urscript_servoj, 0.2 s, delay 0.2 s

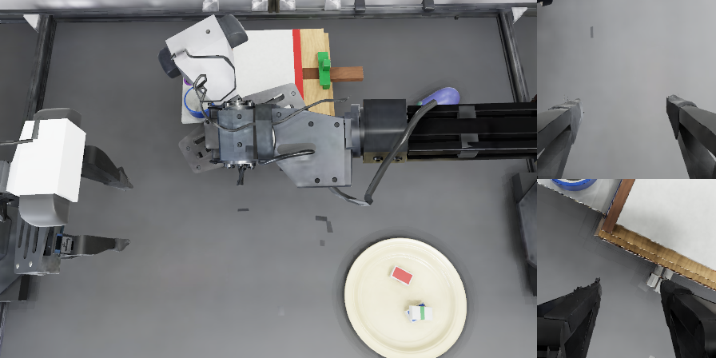R joints -4 32 -22 -26 79 64, 123 37 141, 42 0 -91, 41 -89 19, 41. L joints -2 -35 47 1 43 -2, -3 179 206, 0 -58 -82, -100 0 0, 59. Camera -116 8 679, 30 1 -95, -1 -100 -1
servoj([-0.0665, 0.5612, -0.3809, -0.4458, 1.3770, 1.1166]) # right
rq_move(88) # right
servoj([-0.0316, -0.6163, 0.8168, 0.0190, 0.7576, -0.0335]) # left
rq_move(16) # left

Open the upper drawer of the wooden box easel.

servoj([0.0613, 0.4771, -0.1714, -0.6474, 1.3739, 1.6007]) # right
rq_move(120) # right
rq_move(15) # left
